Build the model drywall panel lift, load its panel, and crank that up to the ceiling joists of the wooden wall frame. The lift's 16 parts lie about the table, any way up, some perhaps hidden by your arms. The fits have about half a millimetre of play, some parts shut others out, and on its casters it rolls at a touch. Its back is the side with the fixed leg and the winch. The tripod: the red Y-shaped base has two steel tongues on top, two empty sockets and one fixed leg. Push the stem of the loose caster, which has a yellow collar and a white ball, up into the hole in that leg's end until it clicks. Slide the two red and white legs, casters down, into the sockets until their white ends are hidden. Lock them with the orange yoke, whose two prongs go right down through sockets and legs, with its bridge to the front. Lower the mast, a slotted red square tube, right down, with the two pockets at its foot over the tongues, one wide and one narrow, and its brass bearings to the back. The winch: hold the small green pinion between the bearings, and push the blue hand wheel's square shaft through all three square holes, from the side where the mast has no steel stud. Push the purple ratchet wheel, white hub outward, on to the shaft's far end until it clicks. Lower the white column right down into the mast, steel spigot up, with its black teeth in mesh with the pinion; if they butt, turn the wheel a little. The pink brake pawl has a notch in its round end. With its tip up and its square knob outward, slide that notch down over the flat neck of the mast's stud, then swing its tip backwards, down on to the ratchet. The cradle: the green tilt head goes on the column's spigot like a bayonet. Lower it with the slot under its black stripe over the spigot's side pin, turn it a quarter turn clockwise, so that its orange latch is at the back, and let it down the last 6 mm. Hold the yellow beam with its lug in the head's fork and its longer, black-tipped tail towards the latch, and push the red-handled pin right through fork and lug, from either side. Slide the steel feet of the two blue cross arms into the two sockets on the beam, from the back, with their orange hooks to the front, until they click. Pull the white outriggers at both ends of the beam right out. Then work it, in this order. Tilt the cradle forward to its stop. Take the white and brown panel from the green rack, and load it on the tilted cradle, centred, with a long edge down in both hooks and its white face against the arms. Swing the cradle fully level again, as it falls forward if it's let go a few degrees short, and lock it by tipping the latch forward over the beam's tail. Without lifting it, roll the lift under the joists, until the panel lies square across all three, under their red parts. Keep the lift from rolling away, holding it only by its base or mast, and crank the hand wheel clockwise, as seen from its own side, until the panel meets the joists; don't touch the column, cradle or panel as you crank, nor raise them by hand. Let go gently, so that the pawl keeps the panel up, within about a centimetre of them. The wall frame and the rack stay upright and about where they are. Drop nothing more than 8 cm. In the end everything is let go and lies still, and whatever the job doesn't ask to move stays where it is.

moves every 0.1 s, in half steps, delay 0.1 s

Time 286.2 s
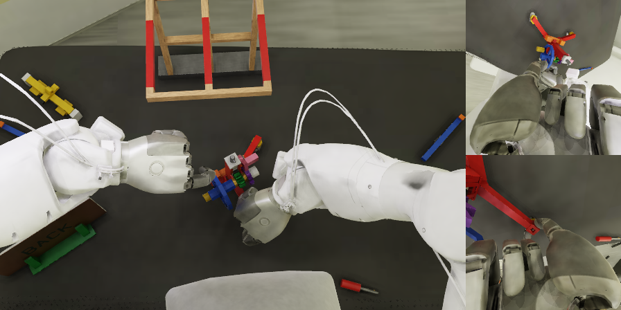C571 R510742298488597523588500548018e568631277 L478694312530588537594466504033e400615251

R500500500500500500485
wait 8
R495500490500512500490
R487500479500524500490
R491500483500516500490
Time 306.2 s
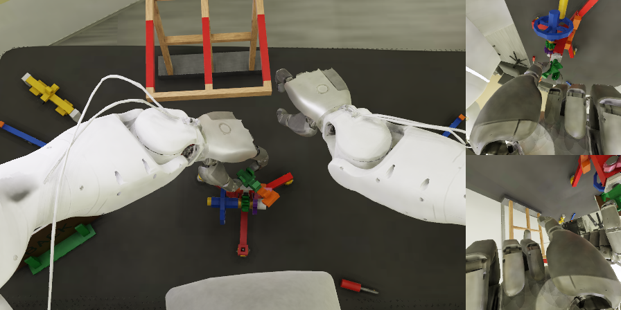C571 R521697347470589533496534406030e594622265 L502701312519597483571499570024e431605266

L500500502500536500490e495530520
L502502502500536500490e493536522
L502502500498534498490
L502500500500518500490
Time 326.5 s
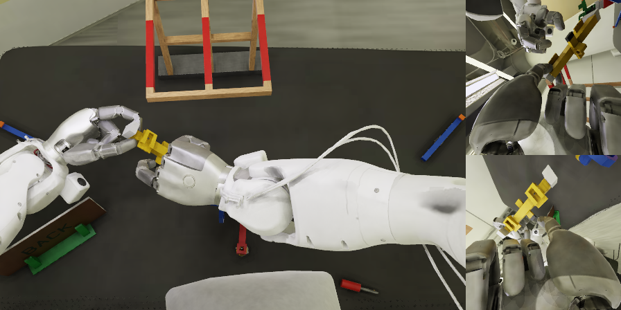C571 R468688311460578548575558468030e569612270 L456686325597488480523523595014e388661240

hold
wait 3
R496506504
R494510508
R492512506
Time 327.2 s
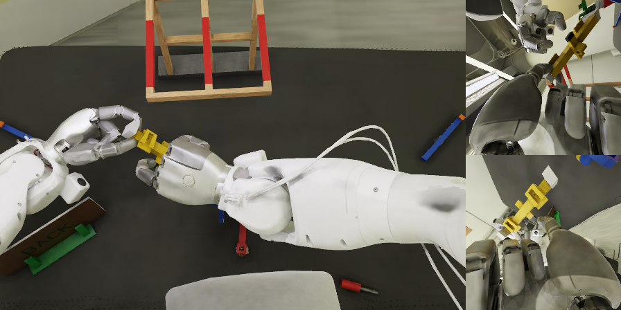C571 R468689311460578548575558468030e569613270 L456686325597488480522523595014e388661240

R494512506e505524510
R496510506e509526511
R498508506
R496506506
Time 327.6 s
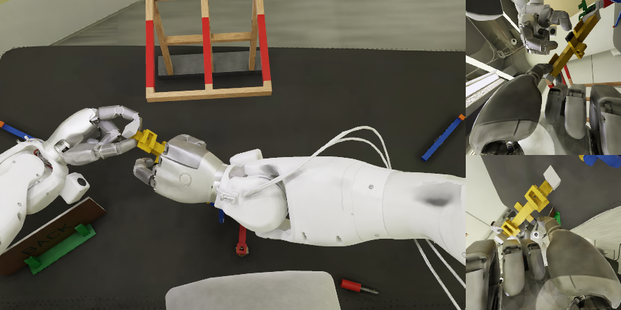C571 R467692313460578547575558468030e569617272 L456686325597488480522523595014e388661240

R496508504
R496508504
R496506504e510520507
R496504504e512522507
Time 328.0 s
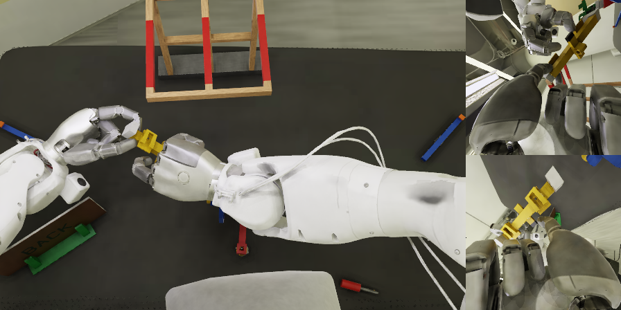C571 R466693313460578547575558468030e568618273 L456686325597488480522523595014e388661240

R500506506
R498506504
R498504502
R498504502
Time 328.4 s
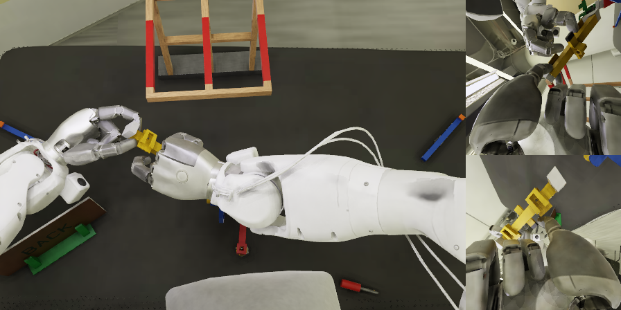C571 R465694314460578547575558468030e569622274 L456686325597488480522523595014e388661240

R498506504e508518504
R496506504e508522506
R498506504
R498506504
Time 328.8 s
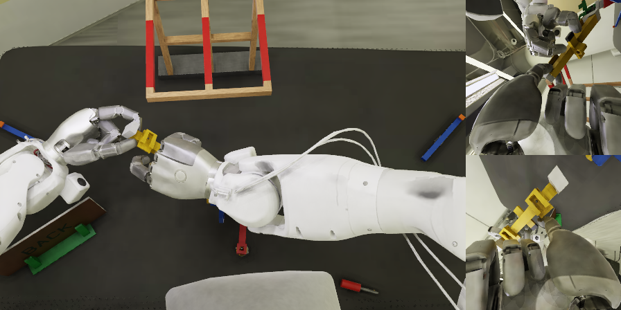C571 R464695315460578547575558468030e570624275 L456686325597488480522523595014e388661240

R498504502
R500502500498500502481
R500500500498500502481
R500500502500500500494
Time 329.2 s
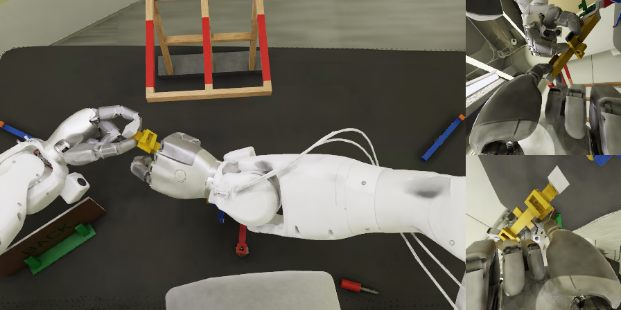C571 R464696315459578547574558468017e569625275 L456686325597487480522523595014e388661240

hold
hold
hold
R500498502500500500488
R500498502500500500488
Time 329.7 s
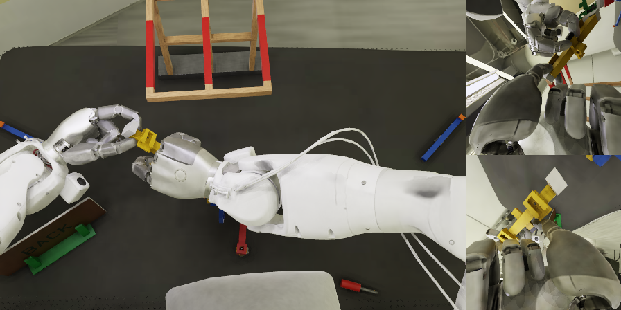C571 R464696315459578547575558468012e569625275 L456686325597487480522523595014e388661240

R500500500500500500491
R500500500500500500491
R500498500500500500491
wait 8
L502500500500502500517
L502500500500502500517
L500502498500500500511
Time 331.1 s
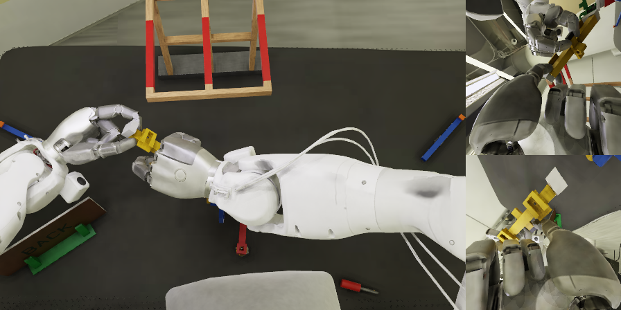C571 R464696315459578547575558468012e569625275 L456686325597488480523523595019e388661241

hold
hold
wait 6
L494500502
L488502503
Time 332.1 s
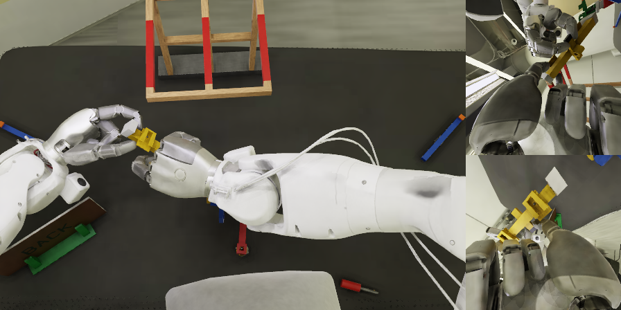C571 R464696315459578547575558468012e569625275 L455686325597487480523523595024e388662240

L486502503
L488502503
L490504503
L490504501
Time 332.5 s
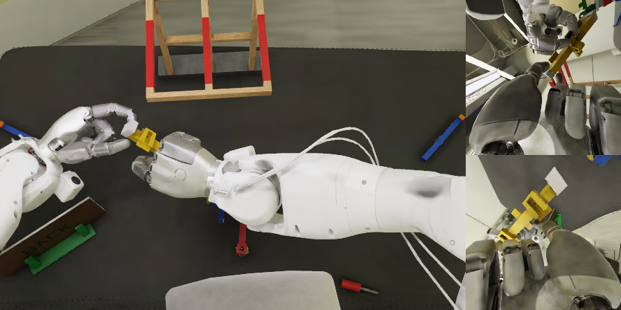C571 R464696315459578547575558468012e569625275 L453686326597487480523523595025e388662240

L494502500
L496502502e502518492
L494502502e502520492
L492506500
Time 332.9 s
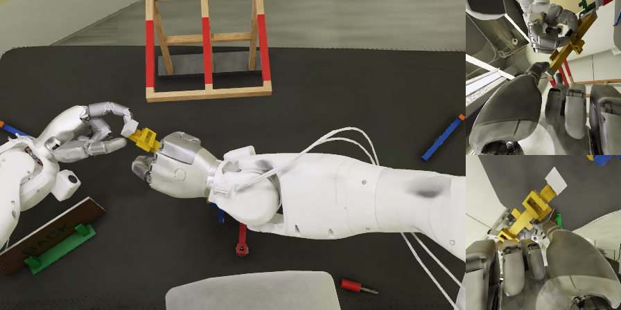C571 R464696315459578547575558468012e569625275 L451686326597487480523523595025e388665239

L492504502
L492502502
L494502502
L494502502e504520492
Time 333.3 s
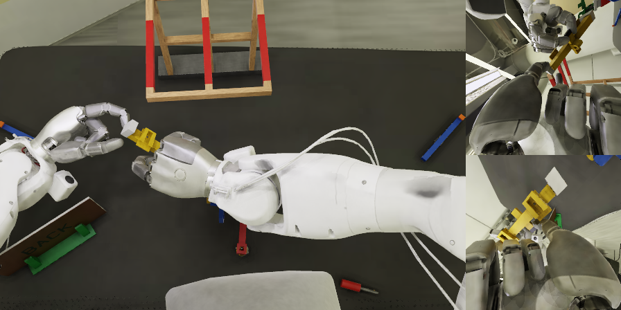C571 R464696315459578547575558468012e569625275 L450687326597487480523523595025e389666239

L492502502e505524490
L492506502
L494502502
L494502502
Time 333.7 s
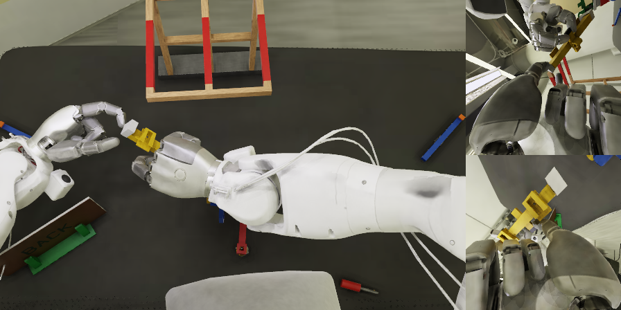C571 R464696315459578547575558468012e569625275 L448687327597487480523523595025e389669238

L494502502
Le504516494
Le504516494
L502504498
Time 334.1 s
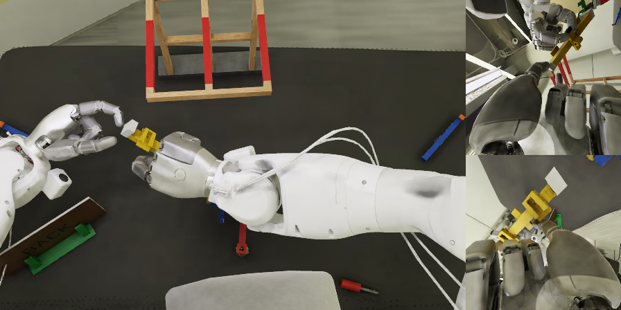C571 R464696315459578547575558468012e569625275 L447687327597487480523523595025e389670237

hold
hold
hold
hold
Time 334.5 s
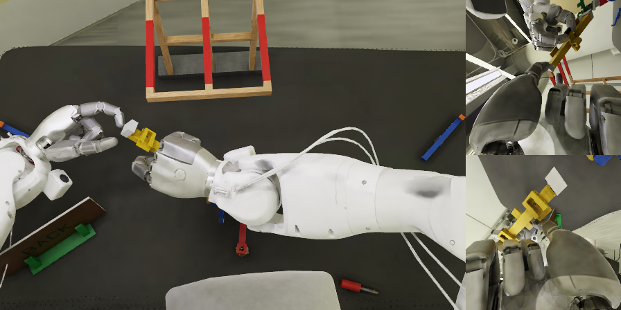C571 R464696315459578547575558468012e570624275 L447687327597487480523523595025e390671237

hold
hold
R524472493503494488491 L524514507492500507500
R549442485504486474491 L549526517481500515500
R561440486506484468491 L557526519479500517500
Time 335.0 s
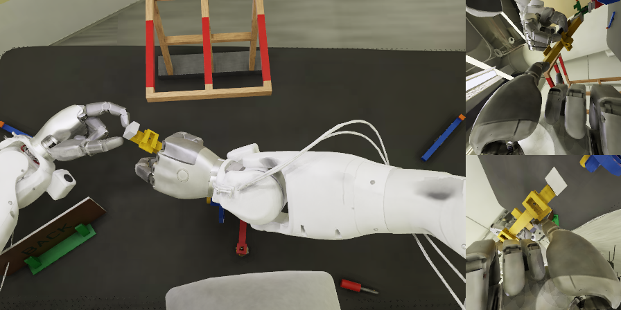C571 R468692314463581546580553471012e572620272 L451690328598491480521529593025e390671238

R567454486506484464491 L557526519479500517500
R577474485504486462491 L559526520479500517500
R583490485506486464491 L559528520479500517500
R581512485508488466491 L559528520479500519500
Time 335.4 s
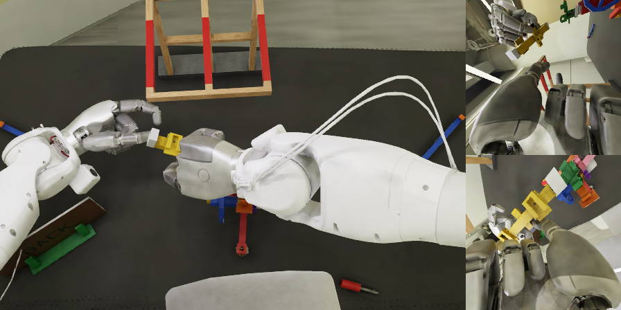C571 R483684310480587545594530483012e578606263 L464696332598501481516547587025e393672242

R577526485508490466491 L561528520479500519500
R571540480508492464491 L561526520479500517500
R566552476510494465491 L559526520479500517500
R535532486505496480491 L533514512487500509500
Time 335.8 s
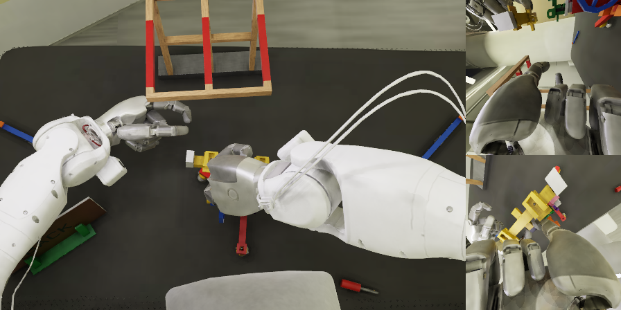C571 R500692305500587550600505491012e581601258 L477702337597512480508562578025e397674248

R506506498 L508502502
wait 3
R502502500
R502506500500502502491
R502506502500502504491
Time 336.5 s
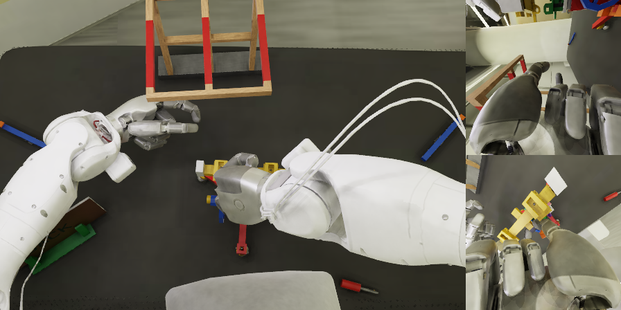C571 R503694304504586551600500492012e580600258 L479703338597513480507565576025e399674250

R502504502
R502506500502500502491
R502508500
R502506500500500502491
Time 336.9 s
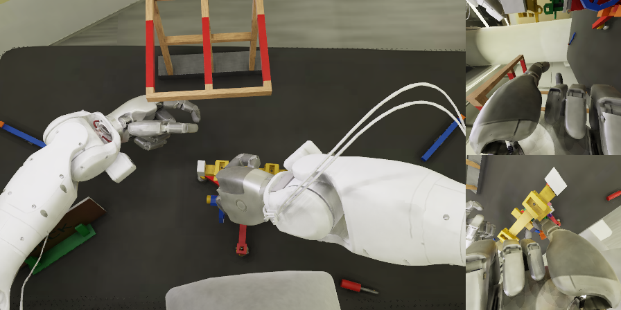C571 R503696304503586551600502492012e580601258 L479703338597513480507565576025e399674250

R500506502
R500508502
R500506500
R500506500
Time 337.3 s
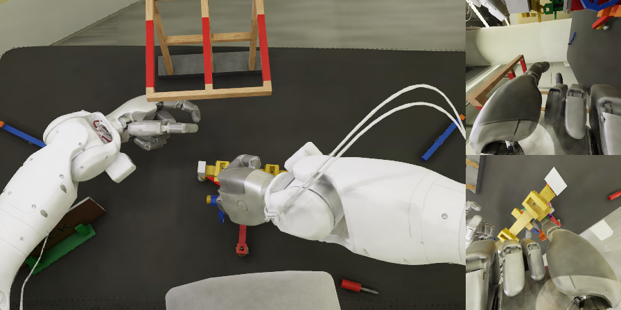C571 R503697305502586551600502492012e581602259 L479703338597513480507565576025e399674250

R500506500
R500506500
hold
hold
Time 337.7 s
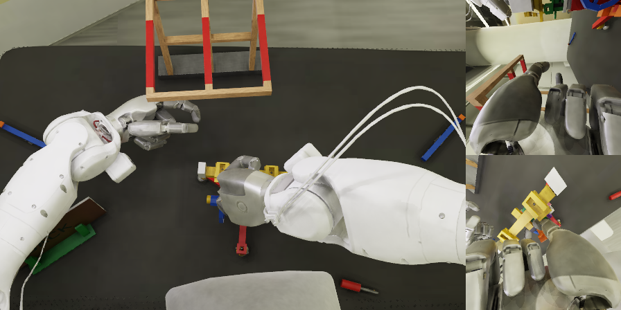C571 R503698304502586551600502492012e580602259 L479703338597513480507565576025e399674250

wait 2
R500502500
R500506500
R502504500
R500504500
R500506502
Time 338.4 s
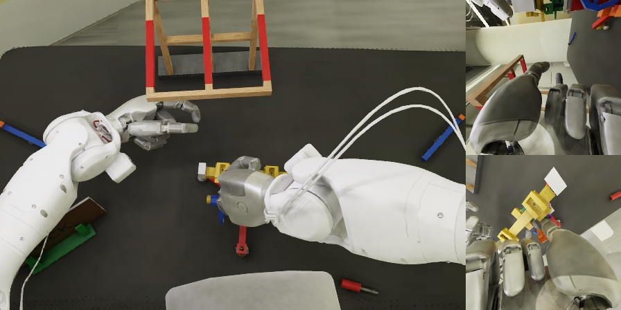C571 R503699305502586551600502492012e580602260 L479703338597513480507565576025e399674250

R500508500
R500508500
R500504500
R500500500
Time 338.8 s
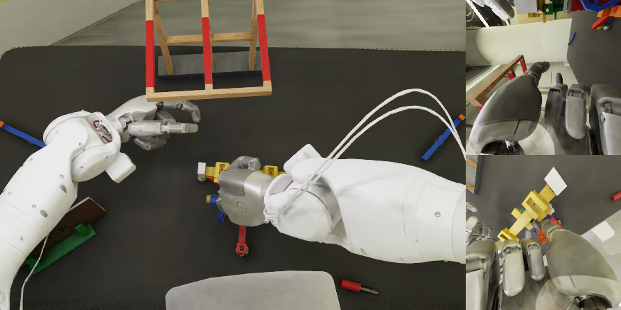C571 R503700305502586552600503492012e580603260 L479703338597513480507565576025e399674250

hold
hold
hold
R500502500500500500517
R500500500500500500517
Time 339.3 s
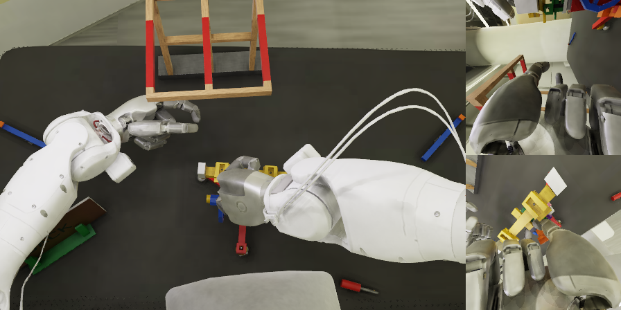C571 R503700305502586552600503492012e580603260 L479703338597513480507565576025e399674250

R500500500500500500512
hold
hold
hold
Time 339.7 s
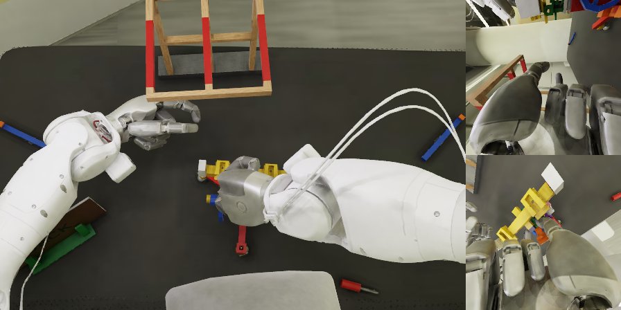C571 R503700305502586552600503492023e580603260 L479703338597513480507565576025e399674250

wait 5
R499476486498500502500
R498452472496500504500
R496442470487502511500
R494438470479502519500
R500442472472506526500
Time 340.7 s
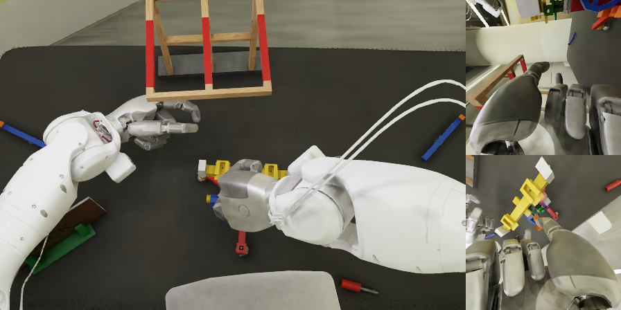C571 R502690299497589545599508490023e586601255 L479703338597513480507565576025e399674250

R506448472466510532500
R521466477468514536500
R535482480470518538500
R551502483472524536500
